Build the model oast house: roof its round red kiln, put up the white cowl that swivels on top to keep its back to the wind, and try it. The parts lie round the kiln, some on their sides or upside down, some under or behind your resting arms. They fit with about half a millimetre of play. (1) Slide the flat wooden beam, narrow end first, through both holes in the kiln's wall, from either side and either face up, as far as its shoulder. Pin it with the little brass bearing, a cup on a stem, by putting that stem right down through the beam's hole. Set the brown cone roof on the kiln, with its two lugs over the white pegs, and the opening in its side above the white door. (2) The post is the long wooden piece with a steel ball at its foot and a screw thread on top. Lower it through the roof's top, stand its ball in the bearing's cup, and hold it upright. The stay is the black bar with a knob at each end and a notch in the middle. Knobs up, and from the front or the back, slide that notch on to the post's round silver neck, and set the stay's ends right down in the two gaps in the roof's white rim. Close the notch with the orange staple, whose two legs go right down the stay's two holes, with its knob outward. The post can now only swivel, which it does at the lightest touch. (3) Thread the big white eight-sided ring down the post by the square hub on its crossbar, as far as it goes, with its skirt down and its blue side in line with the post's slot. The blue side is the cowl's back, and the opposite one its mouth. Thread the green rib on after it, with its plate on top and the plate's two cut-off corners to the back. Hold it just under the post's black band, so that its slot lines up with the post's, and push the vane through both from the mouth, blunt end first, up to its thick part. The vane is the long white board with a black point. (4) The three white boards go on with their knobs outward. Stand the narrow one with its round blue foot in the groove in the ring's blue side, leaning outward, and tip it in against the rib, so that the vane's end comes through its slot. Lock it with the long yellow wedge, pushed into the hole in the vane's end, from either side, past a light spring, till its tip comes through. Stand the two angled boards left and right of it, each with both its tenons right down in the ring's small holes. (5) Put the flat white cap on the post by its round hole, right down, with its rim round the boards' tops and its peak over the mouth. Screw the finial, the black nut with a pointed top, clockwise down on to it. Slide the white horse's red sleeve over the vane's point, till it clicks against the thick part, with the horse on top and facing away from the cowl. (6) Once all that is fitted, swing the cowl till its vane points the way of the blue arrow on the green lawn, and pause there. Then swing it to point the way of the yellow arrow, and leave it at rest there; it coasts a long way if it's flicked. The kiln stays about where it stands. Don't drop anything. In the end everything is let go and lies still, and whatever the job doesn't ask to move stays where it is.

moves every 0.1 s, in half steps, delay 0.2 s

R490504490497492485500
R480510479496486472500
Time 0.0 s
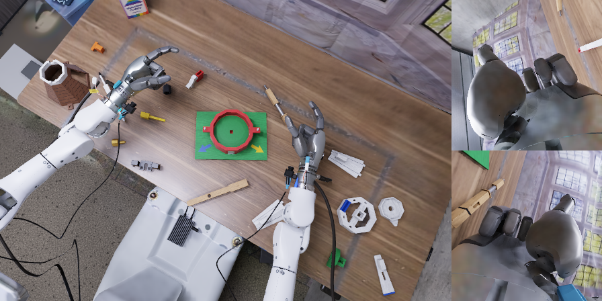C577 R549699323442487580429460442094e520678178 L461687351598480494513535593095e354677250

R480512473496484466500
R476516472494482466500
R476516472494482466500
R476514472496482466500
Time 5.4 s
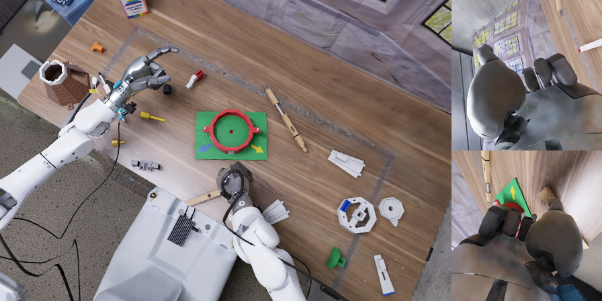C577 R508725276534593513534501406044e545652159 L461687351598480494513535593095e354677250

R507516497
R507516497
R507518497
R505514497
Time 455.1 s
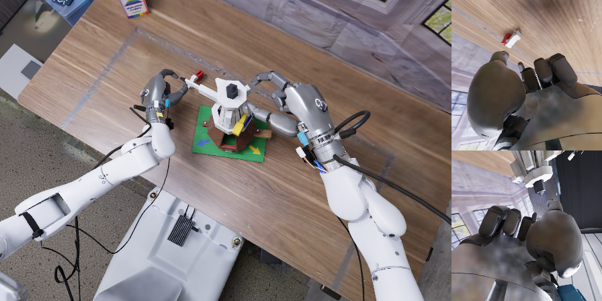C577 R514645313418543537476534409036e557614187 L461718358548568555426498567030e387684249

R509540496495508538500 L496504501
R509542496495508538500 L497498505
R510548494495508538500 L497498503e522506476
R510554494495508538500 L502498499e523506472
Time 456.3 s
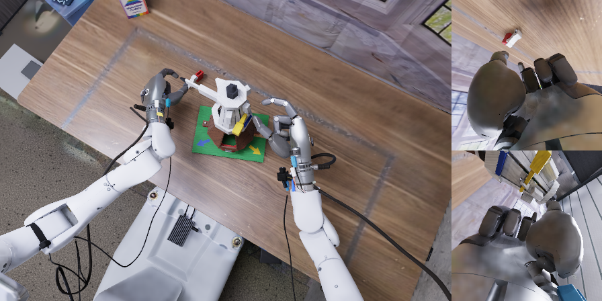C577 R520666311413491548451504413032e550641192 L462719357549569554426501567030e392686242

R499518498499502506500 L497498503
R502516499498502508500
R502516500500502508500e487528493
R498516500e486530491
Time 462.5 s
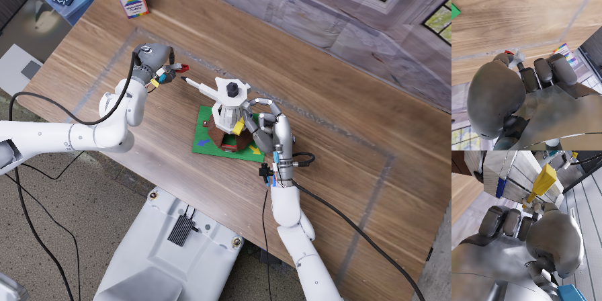C577 R512669316415485551448499414011e546650190 L457701360511597523487478597010e367652286

L496446491499528531492e480436524
L497452487495526530492
L496450489498526528492
L500444490500528529492
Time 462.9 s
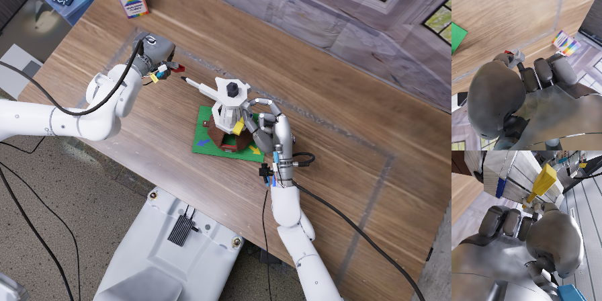C577 R512670316415485551448499414011e546650190 L456693357494598519511482598010e364637293

L501446486498528528492
L504446484498526528492
L504446484500526529492
L506452483498524526492
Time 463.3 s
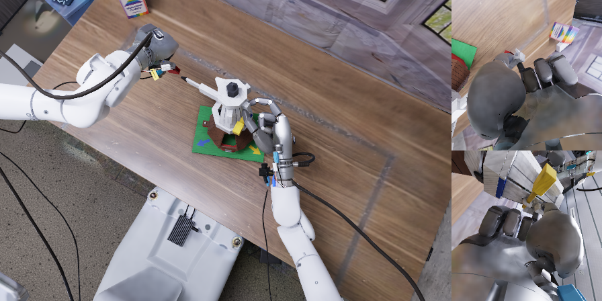C577 R512670316415485551448499414011e546650190 L456683353478596519533489594010e363626296

L508458485499520522492
L509466490500516516492
L508478494500510510492
L510488494499506506492
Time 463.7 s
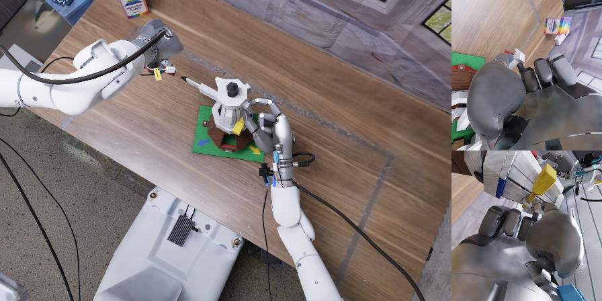C577 R512670316415485551448499414011e546650190 L456676350465591522547497588010e364619298

L512492493499504504492e513472507
L512492491501504504492e513470507
L512488494503504505492
L512492491501506504492
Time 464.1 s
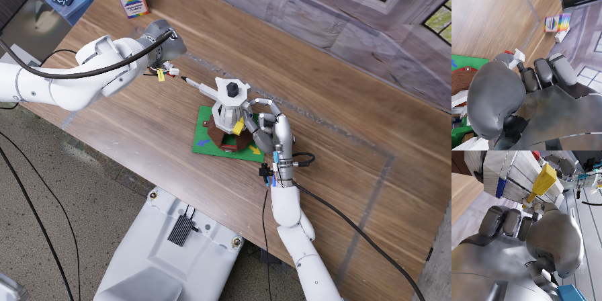C577 R512670316415485551448499414011e546650190 L458674348463590522550500587010e366615299

L512494491499506504492
L510496494e509476504
L506496499e507478504
Re497508495 L501494504
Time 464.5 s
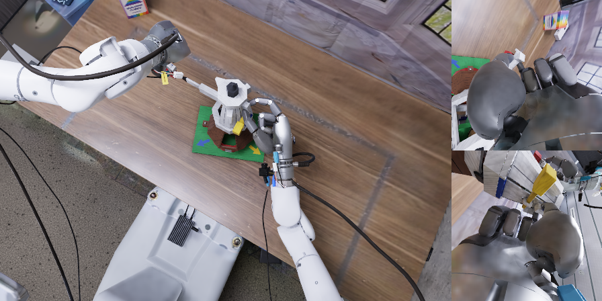C577 R512670316415485551448499414011e546651190 L460673346461589522552502585010e368612300

Re497508495
hold
hold
hold
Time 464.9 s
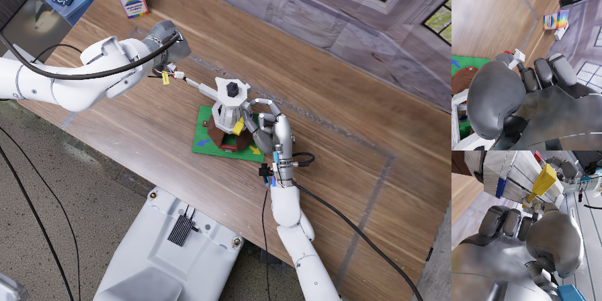C577 R512670316415485551448499414011e545651190 L460672347461589523552501585010e369610300

L507502497500500498492
L511506496499502496492
L513508495497504495492
L505506495
hold
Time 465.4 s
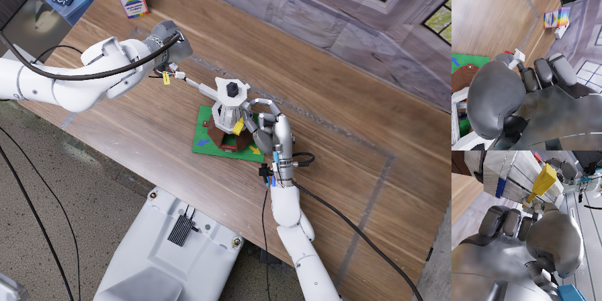C577 R512670316415485551448499414011e545651190 L462673346463590523553500585010e369611300

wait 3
L502502499
L505502497
L507500496
L507500496
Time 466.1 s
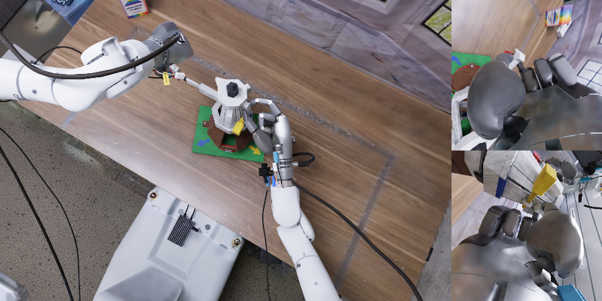C577 R512670316415485551448499414011e545651190 L462674346464590522554501584010e369611300

L505500497e508482502
L505500497e510480502
L504496499
L507496497
